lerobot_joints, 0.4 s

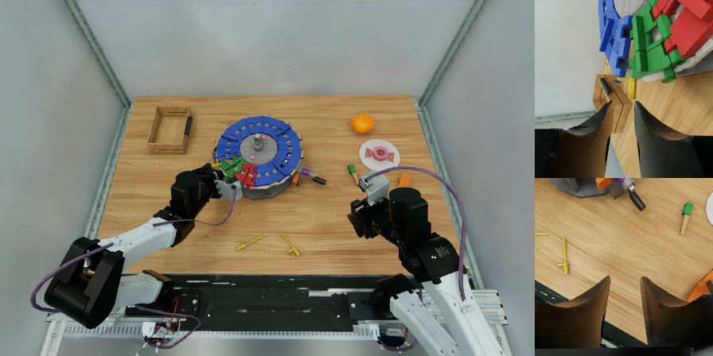R joints 19 32 41 -43 -9 -7, 193 -211 184, 71 41 -57, 51 -86 1, 36. L joints -25 72 24 29 -3 68, 358 191 130, 88 -33 -34, -42 -23 -88, 24. Camera -142 -3 941, 50 2 -86, 2 -100 -2
{"right_j1.pos": 18.7, "right_j2.pos": 31.9, "right_j3.pos": 41.1, "right_j4.pos": -43.2, "right_j5.pos": -8.9, "right_j6.pos": -6.7, "right_grip.pos": 41, "left_j1.pos": -24.6, "left_j2.pos": 71.9, "left_j3.pos": 24.3, "left_j4.pos": 28.7, "left_j5.pos": -3.1, "left_j6.pos": 68.2, "left_grip.pos": 27}

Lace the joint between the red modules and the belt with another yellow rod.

{"right_j1.pos": 41.1, "right_j2.pos": 31.2, "right_j3.pos": 32.8, "right_j4.pos": -37.1, "right_j5.pos": 10.1, "right_j6.pos": 6.9, "right_grip.pos": 41, "left_j1.pos": -20.4, "left_j2.pos": 60.7, "left_j3.pos": 23.2, "left_j4.pos": 15.6, "left_j5.pos": -1.7, "left_j6.pos": 63.5, "left_grip.pos": 28}
